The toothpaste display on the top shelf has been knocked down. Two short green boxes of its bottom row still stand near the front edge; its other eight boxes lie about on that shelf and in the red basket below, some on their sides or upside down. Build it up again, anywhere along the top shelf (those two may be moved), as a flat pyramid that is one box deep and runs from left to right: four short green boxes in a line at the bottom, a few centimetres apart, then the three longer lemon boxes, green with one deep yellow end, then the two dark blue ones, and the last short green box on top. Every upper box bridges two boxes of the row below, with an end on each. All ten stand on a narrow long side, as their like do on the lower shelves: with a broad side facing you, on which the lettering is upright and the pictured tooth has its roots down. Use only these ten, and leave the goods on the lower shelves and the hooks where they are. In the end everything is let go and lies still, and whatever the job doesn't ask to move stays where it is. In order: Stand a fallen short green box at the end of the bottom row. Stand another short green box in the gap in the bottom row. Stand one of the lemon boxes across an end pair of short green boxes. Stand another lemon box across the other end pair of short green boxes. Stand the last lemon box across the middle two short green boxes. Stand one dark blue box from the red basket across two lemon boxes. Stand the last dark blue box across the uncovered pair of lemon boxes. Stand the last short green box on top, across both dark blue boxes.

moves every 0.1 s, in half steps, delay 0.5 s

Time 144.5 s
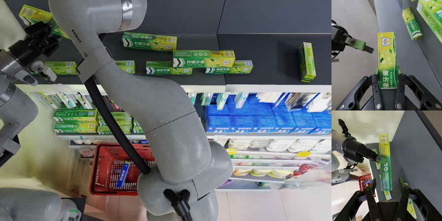C559 R433607394445575536527475593073e513624280 L417617400566489574483594529054e374633237

R493492495 L503496503
R497496497 L503498503
L501498504
L501498504
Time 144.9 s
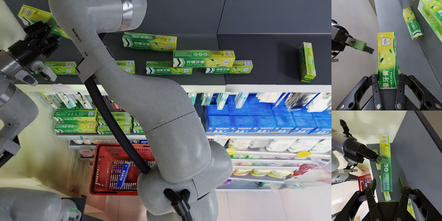C559 R432607393443574535525474594073e513624280 L416616400565488575484594529054e373633237

L500498506
L498500504
L498502504
L498502504
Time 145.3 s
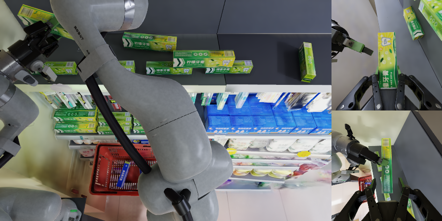C559 R431605392440573534523475594073e513624280 L417616400565488575484594529054e373634237

L498502504
L498502504
R490514506 L498502504
R478528514500502500500 L498502504
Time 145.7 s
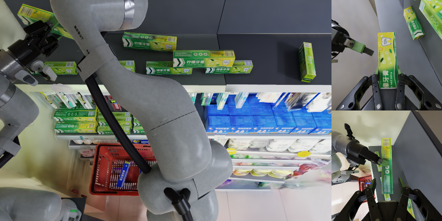C559 R431606392440573534523475594073e513625280 L417615400565488575484594530054e373634237

R460548524 L498502504
R448564531 L498502504
R448566528 L498502504
R457560523 L498502504
R475540511
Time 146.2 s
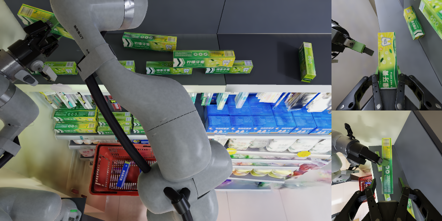C559 R430606393441573533523475594073e513625281 L417615400565488575484594530054e373634237

R490522503
R500510497504504499500
R502504496504504499500
R503506495504504499460
